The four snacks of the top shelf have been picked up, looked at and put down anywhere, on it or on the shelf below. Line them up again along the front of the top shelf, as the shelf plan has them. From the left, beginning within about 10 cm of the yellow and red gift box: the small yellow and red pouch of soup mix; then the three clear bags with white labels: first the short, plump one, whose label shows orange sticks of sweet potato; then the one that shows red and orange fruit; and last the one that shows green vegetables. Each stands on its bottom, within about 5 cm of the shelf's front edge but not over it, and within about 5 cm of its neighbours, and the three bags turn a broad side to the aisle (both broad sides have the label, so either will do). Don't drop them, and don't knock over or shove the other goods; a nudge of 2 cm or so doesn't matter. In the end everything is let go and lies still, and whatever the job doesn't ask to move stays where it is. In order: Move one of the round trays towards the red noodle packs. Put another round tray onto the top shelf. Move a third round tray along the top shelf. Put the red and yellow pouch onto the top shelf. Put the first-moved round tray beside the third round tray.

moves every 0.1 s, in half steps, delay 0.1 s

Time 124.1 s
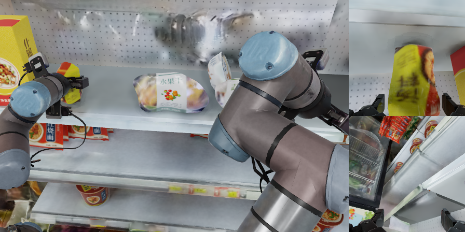C537 R586597382567564538451500587087 L412616464497536593400494499088

L496374388457564510500
L483376368457566510500
L473390364463562509500
L472416385472550505500
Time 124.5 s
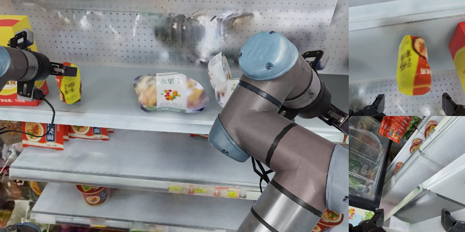C537 R586597382567564538451500587087 L412602451518552583404492526088

L478446419482534502500
L486468450490520500500
L491484473494510501500
L497492486498506500500
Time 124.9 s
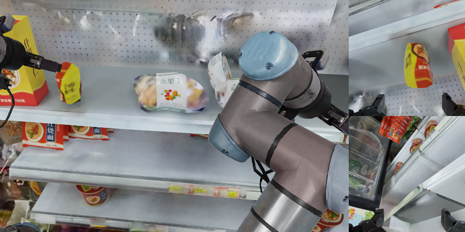C537 R586597382567564538451500587087 L409595442528558576408494539088

L499496494
hold
hold
hold
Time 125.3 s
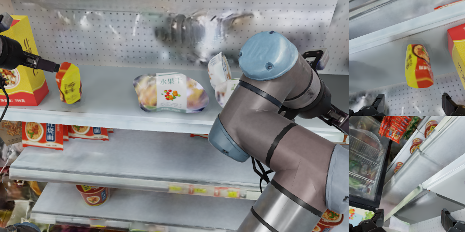C537 R586597382567564538451500587087 L409595441529559575409493541088

hold
hold
hold
hold
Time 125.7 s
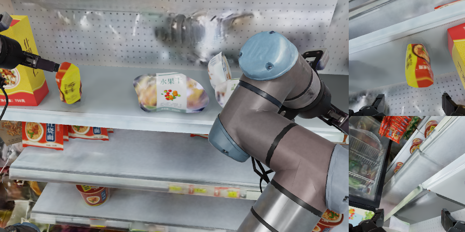C537 R586597382567564538451500587087 L409594441529559575409494541088

hold
R500498516498494500500
R498494566492478500500
R487492643485456499500
R463496731477432497500
R463500706479440497500
R424512765474424494500
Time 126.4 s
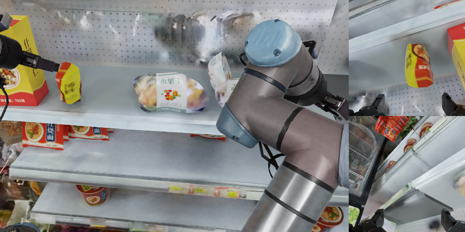C537 R585596400559567546435506576087 L409595441529559576409493540088

R434514703480442494500
R387530756476428493500
R405526696482446494500
R352546739479432491500
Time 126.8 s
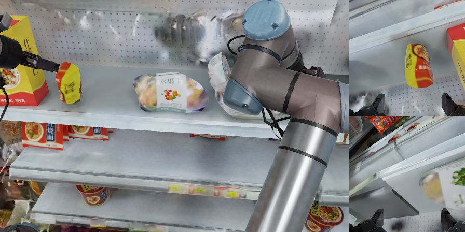C537 R575598428547570554417513554087 L409595441529559575409493540088

R379540681484448494500
R334556707481438490500
R370544653486454493500
R348552656486450491500
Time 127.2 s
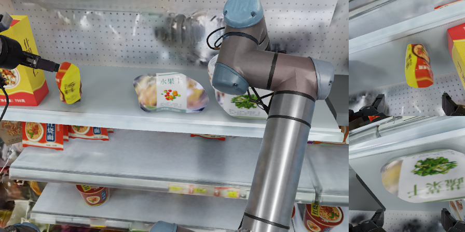C537 R559604452535573558407520532087 L409595441529559575409493540088

R364546627488458493500
R397536593493470496500
R432524560495480497500
R462514532498490499500
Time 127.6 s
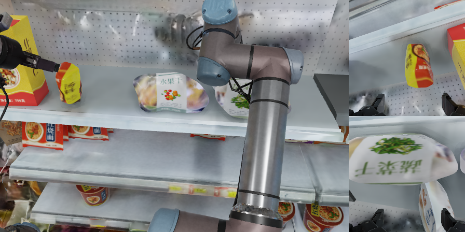C537 R545609466528575560404523516087 L409595441529559575409493540088

R481506517
R490502509
R495502503
hold
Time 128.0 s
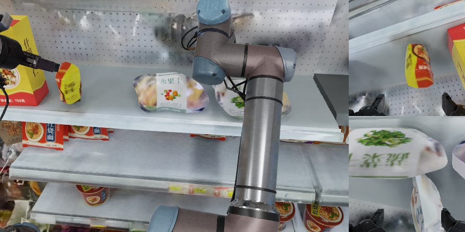C537 R542610468527575560404523514087 L409595441529559575409493541088

hold
hold
hold
hold
hold
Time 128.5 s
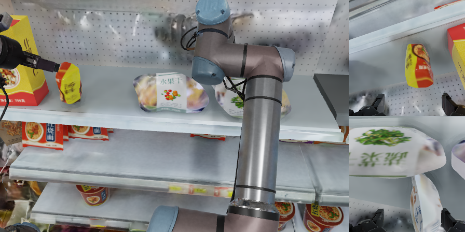C537 R542610468527575560404524513087 L409595441529559575409493541088

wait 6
R492524537495496495500
R471572602484490485500
R458600634479486480500
R461592619481488482500
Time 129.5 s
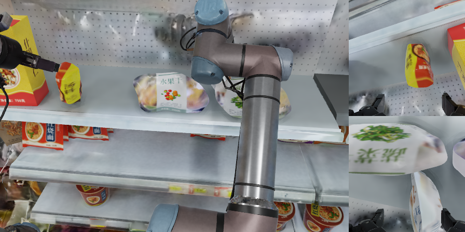C537 R541614474528576558404527511087 L409595441529559575409493541088

R469568584487492487500
R481542548492494494500
R488524526495498497500
R493512512
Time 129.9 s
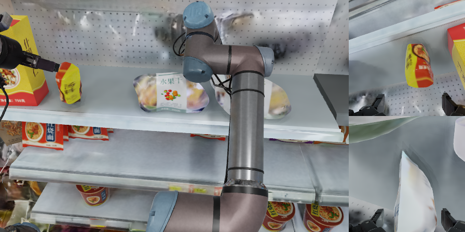C537 R537621483530578555406532506087 L409595441529559575409493541088

R496508507
R497504503
hold
hold
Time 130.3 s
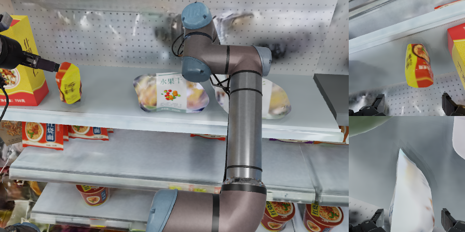C537 R537622484530578555406533506087 L409595441529559575409493541088

hold
hold
R502498500500500500460
R502498500500500500460
R502498500500500500460
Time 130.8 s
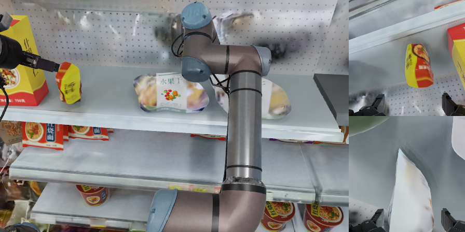C537 R537622484530578555406533506087 L409595441529559575409493541088

hold
R502500500500500500460
R502500500500500500460
R500500500500500500460
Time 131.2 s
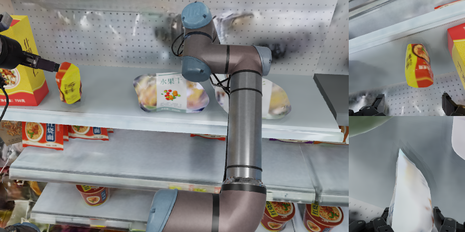C537 R537622484530578555406532506067 L409595441529559575409493541088

R500500500500500500460
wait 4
R500488500
R500476500
R500466500
R500458500
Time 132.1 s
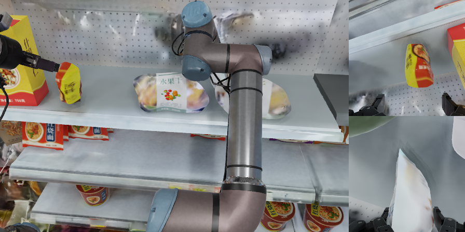C537 R537620484530578555406532506067 L409595441529559575409493541088

R500466500
R500476500
R500488500
R500494500
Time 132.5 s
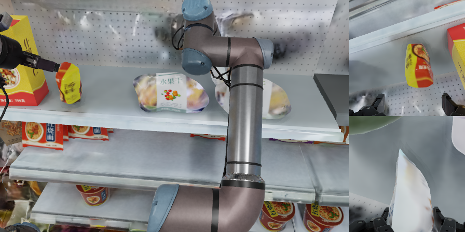C537 R537616484530578555406532506067 L409595441529559575409493541088

hold
hold
hold
hold
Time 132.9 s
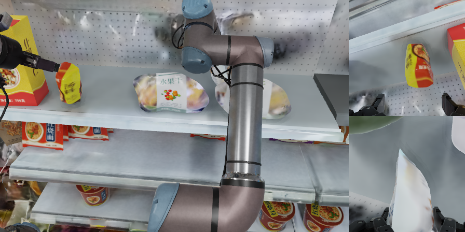C537 R537616484530578555406532506067 L409595441529559575409493541088

hold
R488502503500494500490
R454500505500480502490
R402494505499458504490
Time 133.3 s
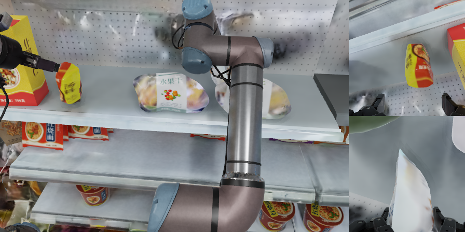C537 R536617485529578555405532504067 L409595441529559575409493541088

R342490503499432506490
R285482496501408506490
R239472483506388507490
R288472481505408505490
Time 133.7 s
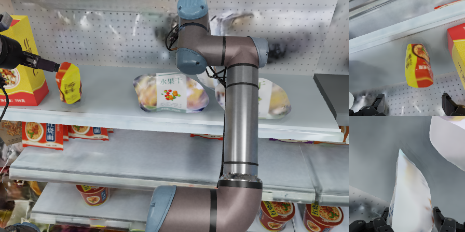C537 R517616485510579560408530476067 L409595441529559575409493541088

R269464465512402505490
R262454450515398504490
R248444435522390505490
R301452443519414504490
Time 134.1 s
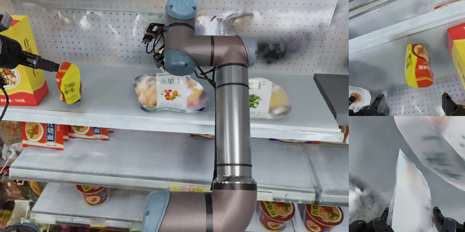C537 R488612481482576562425530441067 L409595441529559575409493541088

R314450436521418503490
R343454437519430504490
R373460444517444504490
R412470459513460503490
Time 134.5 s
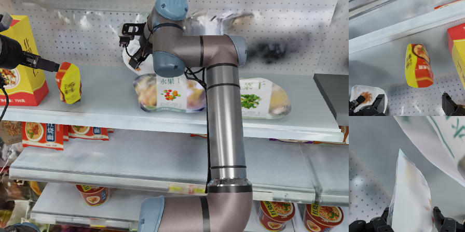C537 R466607474460571558447535422067 L409595441529559575409493541088

R446480474509476502490
R472486484504486501490
R486492491502494501490
R492494494
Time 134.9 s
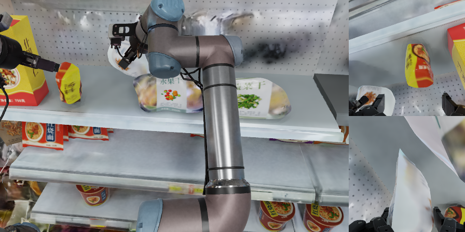C537 R460605472454569556455537419067 L409595441529559575409493541088

R495496495
R497496497
R500496498
hold
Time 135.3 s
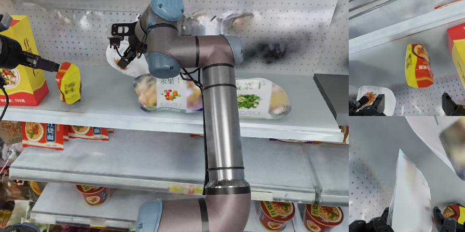C537 R459604471453568556455537418067 L409595441529559575409493541088

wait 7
R484526485495490495490
R449576451487470487490
R417624411479448480490
R407634397477442481490
